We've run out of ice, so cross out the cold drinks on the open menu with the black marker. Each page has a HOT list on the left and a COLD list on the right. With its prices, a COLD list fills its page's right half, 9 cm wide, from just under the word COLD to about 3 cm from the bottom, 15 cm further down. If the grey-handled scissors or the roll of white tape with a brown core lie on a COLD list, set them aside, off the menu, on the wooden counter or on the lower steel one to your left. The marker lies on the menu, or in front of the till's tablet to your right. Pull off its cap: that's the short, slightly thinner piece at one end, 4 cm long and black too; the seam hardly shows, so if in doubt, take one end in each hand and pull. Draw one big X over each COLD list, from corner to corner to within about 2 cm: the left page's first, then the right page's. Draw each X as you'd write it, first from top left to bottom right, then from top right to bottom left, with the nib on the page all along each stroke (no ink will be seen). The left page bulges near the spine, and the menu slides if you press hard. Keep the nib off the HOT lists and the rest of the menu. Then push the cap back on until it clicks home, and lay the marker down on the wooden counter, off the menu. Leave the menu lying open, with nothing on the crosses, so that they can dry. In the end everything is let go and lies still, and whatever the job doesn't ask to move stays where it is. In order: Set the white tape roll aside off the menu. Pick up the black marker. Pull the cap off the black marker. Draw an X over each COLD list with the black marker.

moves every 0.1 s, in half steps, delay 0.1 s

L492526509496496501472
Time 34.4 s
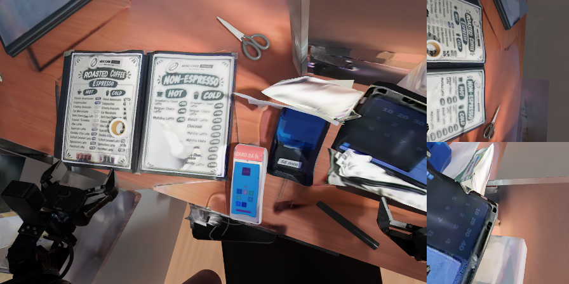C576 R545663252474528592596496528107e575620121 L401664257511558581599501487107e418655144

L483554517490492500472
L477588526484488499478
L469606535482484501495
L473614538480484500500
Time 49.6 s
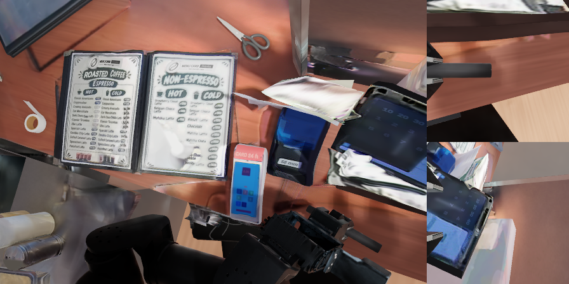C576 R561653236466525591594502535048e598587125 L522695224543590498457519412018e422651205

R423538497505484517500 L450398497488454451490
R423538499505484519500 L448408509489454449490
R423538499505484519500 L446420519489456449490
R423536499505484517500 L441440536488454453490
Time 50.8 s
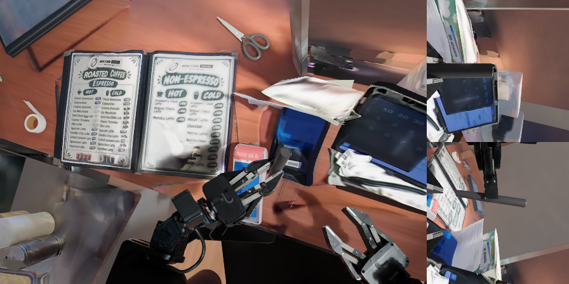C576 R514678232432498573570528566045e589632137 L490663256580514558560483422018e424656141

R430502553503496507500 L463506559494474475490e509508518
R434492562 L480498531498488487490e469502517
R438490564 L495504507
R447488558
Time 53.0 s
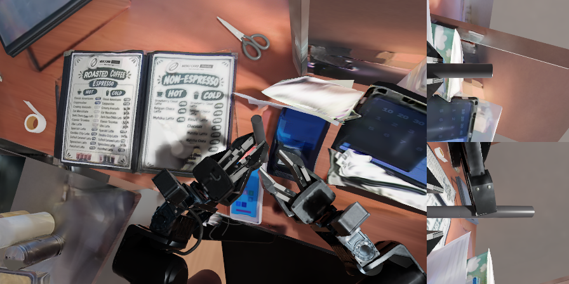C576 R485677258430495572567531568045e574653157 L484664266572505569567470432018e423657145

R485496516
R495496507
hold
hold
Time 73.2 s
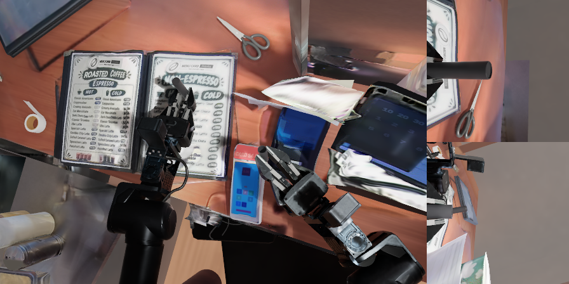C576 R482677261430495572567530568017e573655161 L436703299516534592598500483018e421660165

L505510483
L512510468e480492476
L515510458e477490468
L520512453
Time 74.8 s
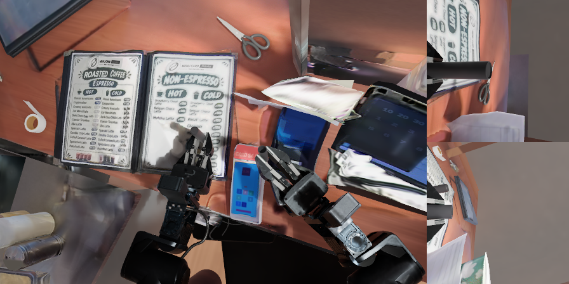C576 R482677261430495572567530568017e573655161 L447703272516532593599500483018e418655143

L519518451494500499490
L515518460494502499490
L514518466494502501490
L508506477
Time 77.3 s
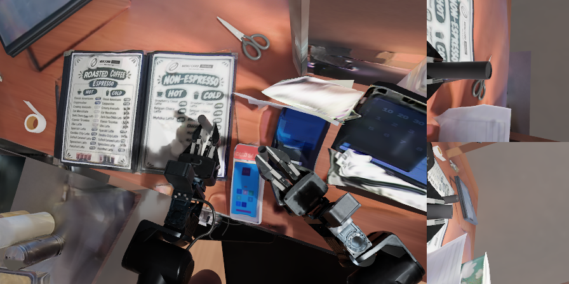C576 R482677261430495572567530568017e573655161 L452699280516536592599500483018e420657149

L509506597
L506522560
L504532523e492500533
L503522507e482496519
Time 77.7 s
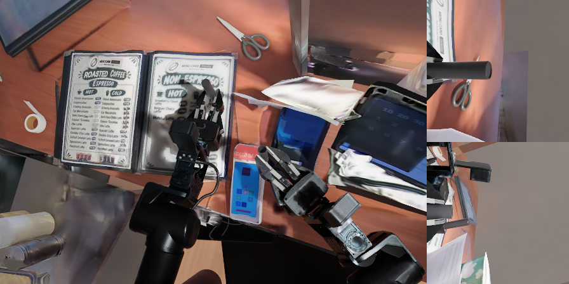C576 R482677261430495572567530568017e573655161 L453701297516535592599500483018e424661165

L502510500
L502504500
hold
hold
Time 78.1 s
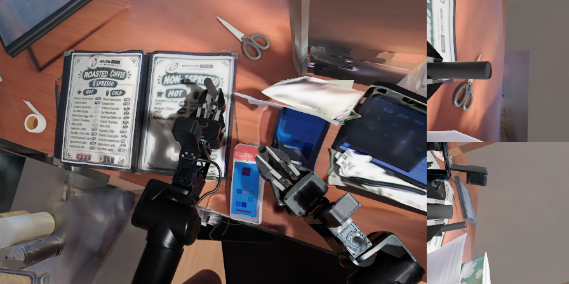C576 R482677261430495572567530568017e573655161 L453703298516535592599500483018e422660167

L500504498
L500508498
L495508491
L491508484
L483508471e471492479
L478510462e467488470
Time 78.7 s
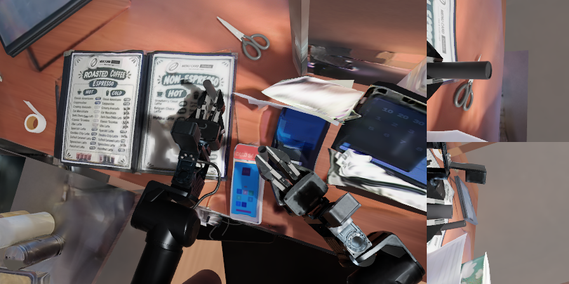C576 R482677261430495572567530568017e573655161 L452703296516534593599500483018e421660166

L477510455
L478510453
L474512453
L474512453
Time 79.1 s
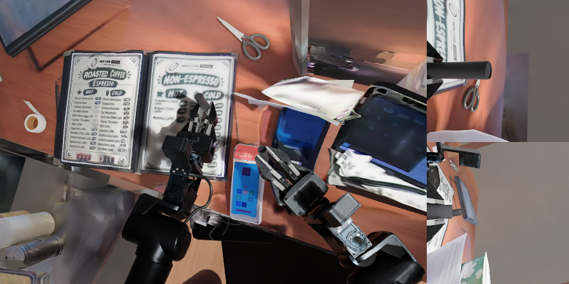C576 R482677261430495572567530568017e573655161 L448703289516533593598500483018e415658159

L474512453
L474512453
L472514452
L474514453
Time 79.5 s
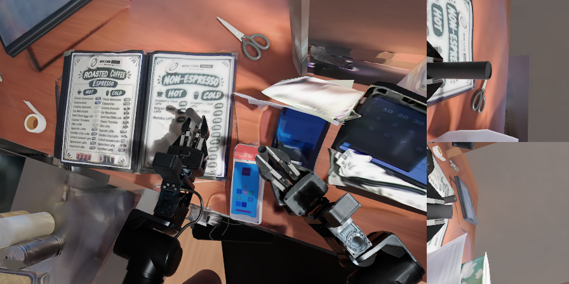C576 R482677261430495572567530568017e573655161 L443703281516533593598500483018e411655152

L474518451
L474518451
L472516450
L473516448
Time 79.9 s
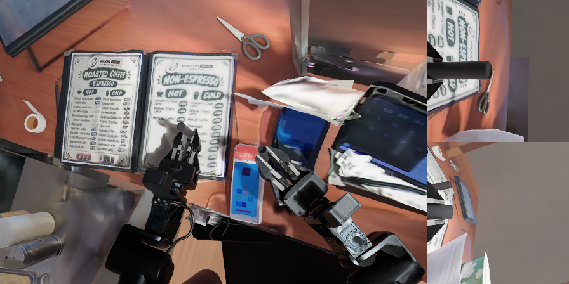C576 R482677261430495572567530568017e573655161 L439703274516532593598500483018e408652146

L476514453e494482462
L477514455e498484465
L482514464
L487514471
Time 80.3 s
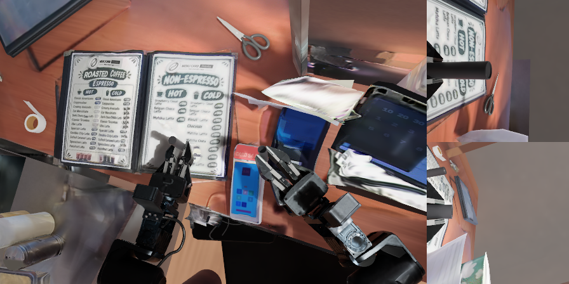C576 R482677261430495572567530568017e573655161 L434702267516533593599500483018e406648140

L491502480
L494490487
L497470493
L498450498
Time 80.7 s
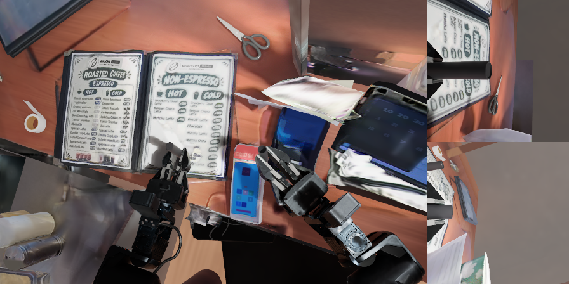C576 R482677261430495572567530568017e573655161 L433702263516535592599500483018e405646137

L500464500
L500490498
L498506498
L498506498
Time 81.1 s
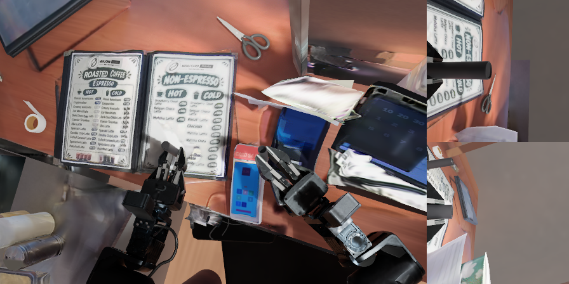C576 R482677261430495572567530568017e573655161 L433696264516535592599500483018e403644136

L500500500
L500500500
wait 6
L506468501498502500490
L510436500498504498490
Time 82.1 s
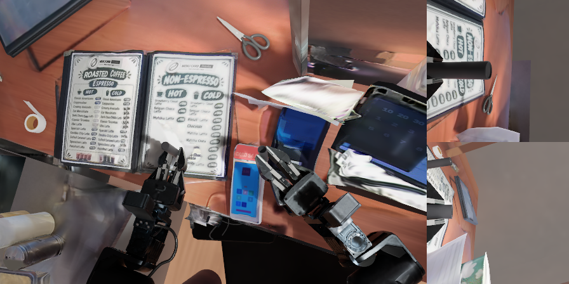C576 R482677261430495572567530568017e573655161 L433696263516536592598500483018e402644136

L542404501495520493490
L571398498488534490490
L585384503490540490490
L586382505490540488490e465500559
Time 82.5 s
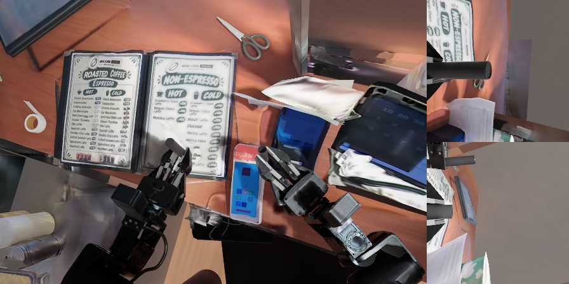C576 R482677261430495572567530568017e573655161 L444680262533541585594491467018e395640139

L588382507490540488490e478516577
L585380511492540488490
L589388516494538489490
L588398521494536489490
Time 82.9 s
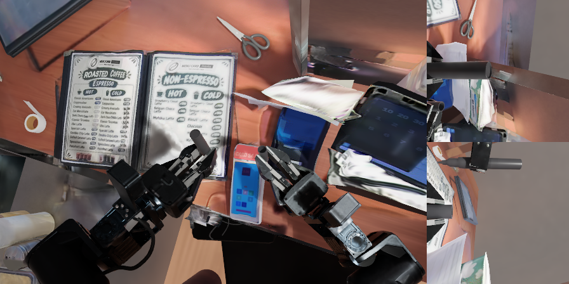C576 R482677261430495572567530568017e573655161 L463659262560545566579476444018e390642155

L589446536497526491490
L584488551501514496490
L575524537498508498490
L558534530
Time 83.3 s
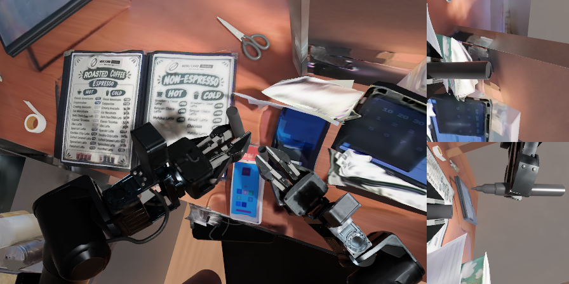C576 R482677261430495572567530568017e573655161 L480652269572543555568470433018e395648177

L530524511
L514508498e515508505
Le508506501
hold
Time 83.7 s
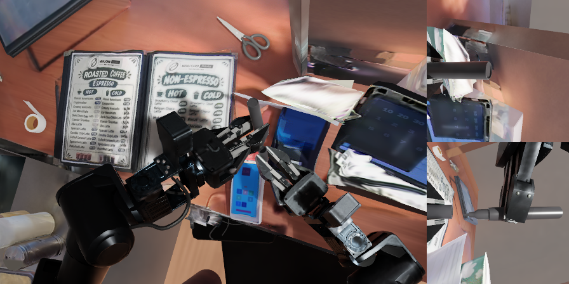C576 R482677261430495572567530568017e573655161 L485655271573543554567470433018e400650181

hold
hold
L497508493498500502490
L496514489495502503490
L498522487
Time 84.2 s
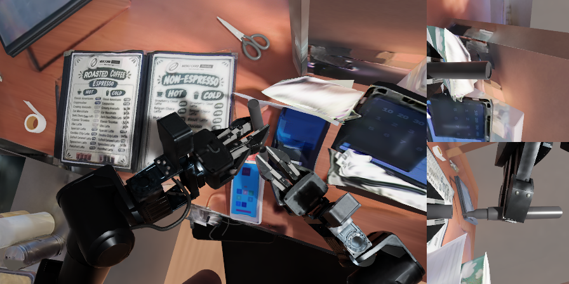C576 R482677261430495572567530568017e573655161 L485656271573543554567470433018e400650180

Re516500515 L498526489
Re519500520 L500532486
L498532486
R498496502 L498532486
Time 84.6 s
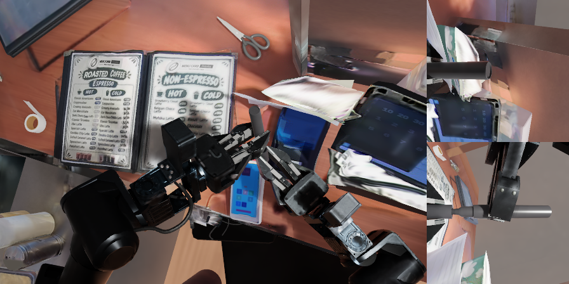C576 R482677261430495571567530568017e575655162 L485660268573544552567470432018e399650177

R499492504 L498532486
R499486506 L500532486
R501476508 L501536482
R501484506e517500517 L500526488
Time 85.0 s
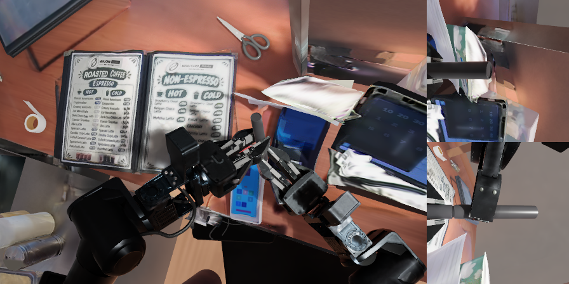C576 R482676262430496571567530568017e576655163 L485665267573543553567470432018e398650173

R501484506e514500515 L500522488
R500490502 L499510494
R500498500 L498502498
R500498500 L500496500
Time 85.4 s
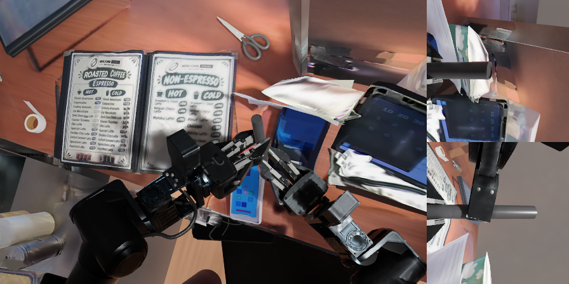C576 R482677261430497571567531568017e577654164 L485665266573543553567470432018e398650172

R502500500 L499492504
L499494504
L499496504
L499496504
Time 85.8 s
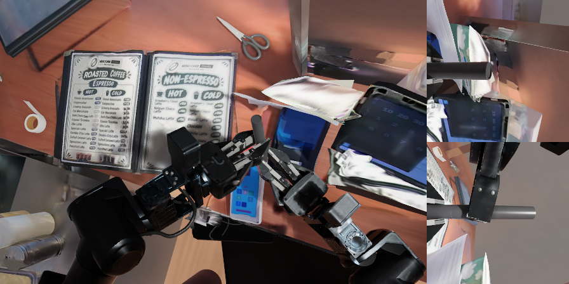C576 R482676261430495571567530568017e576655163 L485665266573545552567469432018e398650174

L499498504
hold
hold
hold
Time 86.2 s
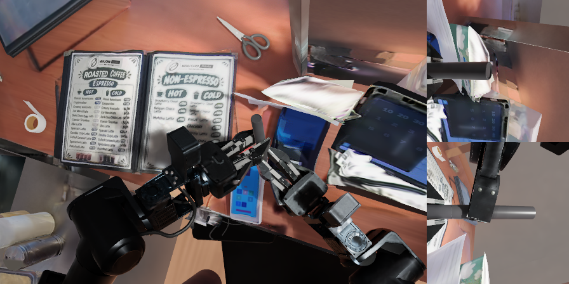C576 R482676261430494571567530568017e577655164 L485665266573545552567470432018e398650174

hold
L500498500500498500540
L500498500500498500540
L500500498500500500537
L503502496500502500517
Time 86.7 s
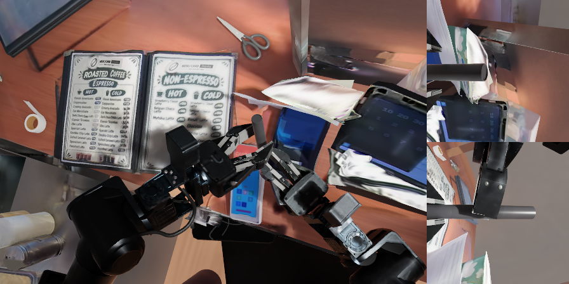C576 R482677261430495572567530568017e577655164 L485665267572545553568470433049e398650174

L500502498500500500505
hold
hold
hold
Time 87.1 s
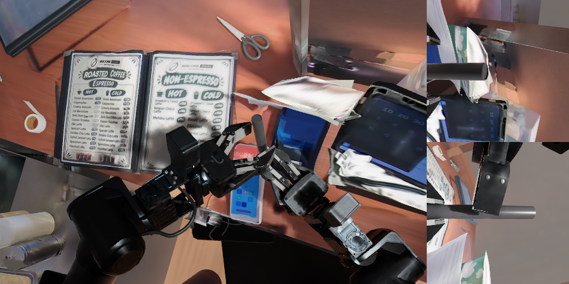C576 R482677261430495572567530568017e577655164 L485665267572545553568470433060e397649173

L480488484
L460476471
R514508480496494487490 L427468463
R529516462490488474490 L406464455
R551524440487480461490 L393468461
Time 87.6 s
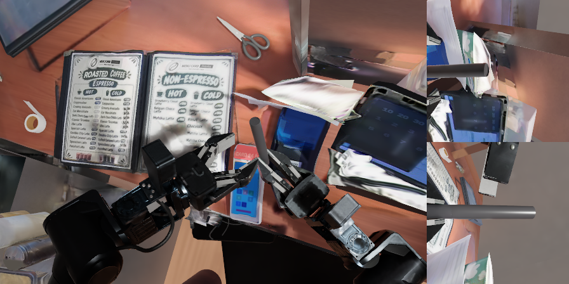C576 R483678259428501569567528569017e582652164 L476659260573544552567469432060e391644166

R562526426484476453490 L390476466
R567528418485474447490 L413486477e472452438
R567526416485472447490 L436492481e490472454
R569528419483474448490 L467496490
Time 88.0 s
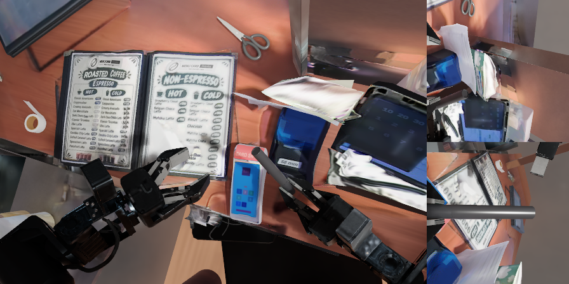C576 R495685244424535555562515577017e602639165 L457654254573544552567470432060e381632153

R568528423483474448490 L486500498
R567532429485472449490
R568532437485472449490
R571538454485474449490
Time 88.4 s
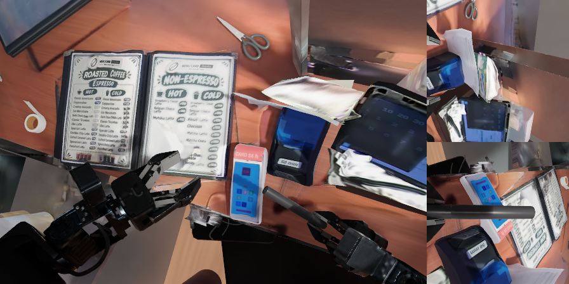C576 R509693227435569533550505587017e615627173 L455654253572545553568469433060e381631150

R572540470487474449490
R569554488488476453490
R564562503489476457490
R538566513494486475490
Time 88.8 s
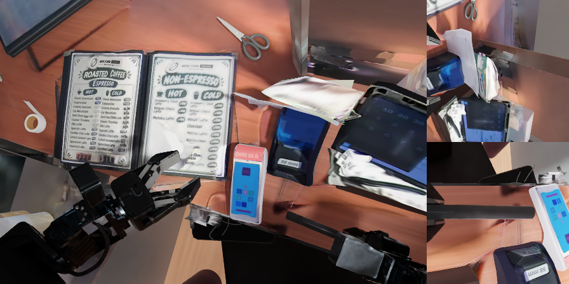C576 R525704218461591513534501594017e615629183 L454654253572545553568470433060e381631150

R509564516499496492490
R501552504
R500536500
R500516502
